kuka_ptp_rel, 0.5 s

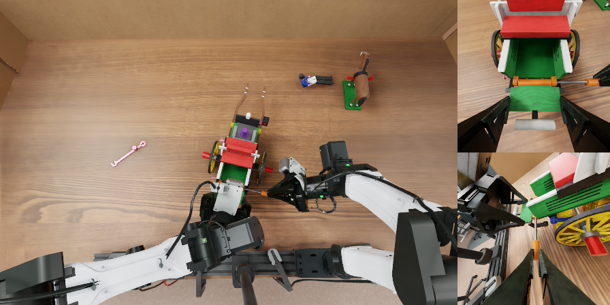R joints 4 86 29 -32 -64 -56, 180 -89 91, -4 89 -45, 86 -20 -48, 10. L joints -75 74 32 -23 -37 -51, 169 27 94, 68 -17 -72, -24 -97 0, 75. Camera 59 26 791, 32 0 -95, -2 -100 0

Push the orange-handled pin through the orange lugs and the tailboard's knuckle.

R: PTP_REL {A1 5.79, A2 -0.83, A3 -1.73, A4 12.52, A5 0.57, A6 12.99}
R: GRIP(0.0)
L: PTP_REL {A1 0.22, A2 -0.16, A3 -0.04, A4 0.04, A5 0.11, A6 0.25}
L: GRIP(34.1)
